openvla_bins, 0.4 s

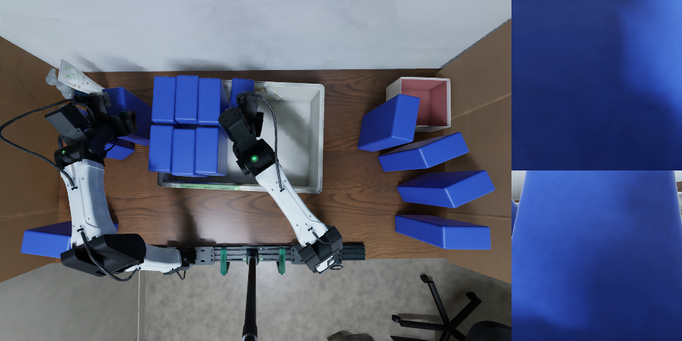R -43 -189 661, -11 -71 69, 99 2 17, 67. L -445 -178 682, -7 -60 79, 99 -12 -1, 81. Camera 867, 0 -6 -100

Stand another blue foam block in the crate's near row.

128 128 128 128 128 128 151 128 127 119 129 127 127 152
